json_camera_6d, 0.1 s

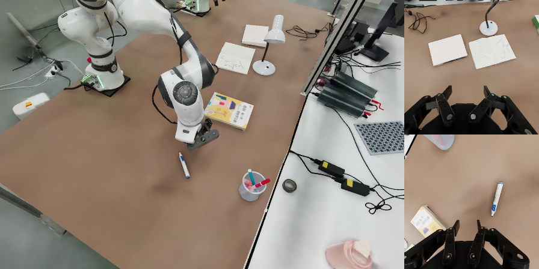R -22 13 923, 6 38 92, -87 47 -14, 51. L 119 -850 1430, 26 72 65, -54 66 -52, 88. Camera 862, 6 -59 -80
{"right": {"position": [-0.022, 0.013, 0.923], "rotation": [0.490, 0.794, -0.360, -0.870, 0.474, -0.136], "gripper": 0.051}, "left": {"position": [0.119, -0.850, 1.430], "rotation": [0.803, 0.212, -0.558, -0.537, 0.663, -0.521], "gripper": 0.088}}

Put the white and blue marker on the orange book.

{"right": {"position": [-0.055, 0.033, 0.914], "rotation": [0.450, 0.773, -0.447, -0.893, 0.386, -0.231], "gripper": 0.051}, "left": {"position": [0.119, -0.850, 1.430], "rotation": [0.803, 0.212, -0.558, -0.537, 0.663, -0.521], "gripper": 0.089}}
